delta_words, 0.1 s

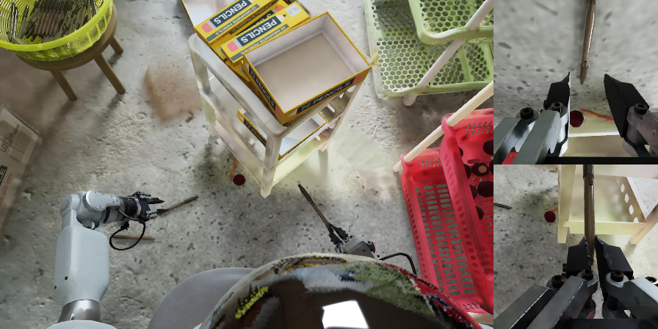R 199 905 150, -42 54 73, 81 -14 57, 7. L -259 1163 256, 50 84 23, -42 0 91, 28. Camera 1232, 0 95 32, 100 0 0

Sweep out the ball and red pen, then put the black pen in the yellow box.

R left 4 up 67 away 3 tipaway 2 ccw 4 close 7 L right 0 tipaway 0 close 1
